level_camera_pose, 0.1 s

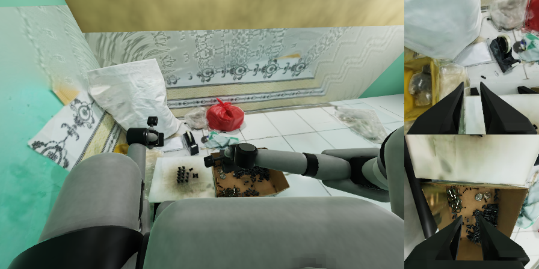R 115 555 305, -4 100 4, -14 -5 99, 31. L -231 514 448, -3 79 62, 100 1 3, 30. Base. Camera 732, 0 72 69, 100 0 0
R529639326496600504486495599031 L442629362497579562600501503030 B500500500

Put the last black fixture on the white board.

R535638328493600504499496600032 L442629362497579562600501503029
